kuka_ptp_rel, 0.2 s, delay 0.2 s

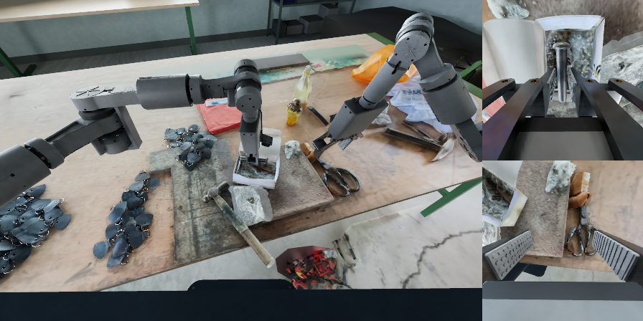R joints -45 64 78 -114 61 122 37, 482 -265 154, 16 7 -98, 38 -93 0, 81. L joints -1 101 -24 -65 -71 87 12, 497 -45 106, 17 -10 -98, -97 16 -18, 19. Torso joints 51. Base. Head 0 50. Camera 61 0 621, 64 0 -77, -1 -100 0

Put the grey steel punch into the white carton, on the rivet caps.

L: PTP_REL {A1 0.03, A2 0.20, A3 0.32, A4 0.15, A5 0.24, A6 -0.46, A7 0.35}
L: GRIP(0.0)
